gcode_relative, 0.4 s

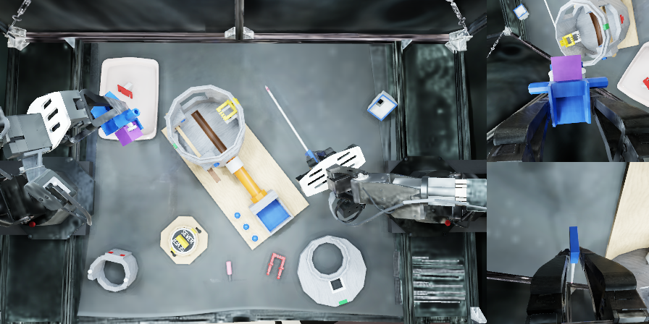R 96 -176 76, 35 18 -92, -50 87 -2, 10. L 134 199 353, 28 -62 -73, -16 73 -67, 40. Camera 7 6 846, 10 -2 -99, 0 -100 2

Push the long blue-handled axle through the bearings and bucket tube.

T1 G91 G1 X-31.3 Y21.6 Z93.5 A0.1 B-0.8 C1.7 S0.0
T2 G91 G1 X0.0 Y0.0 Z0.0 A0.0 B0.0 C0.0 S0.0
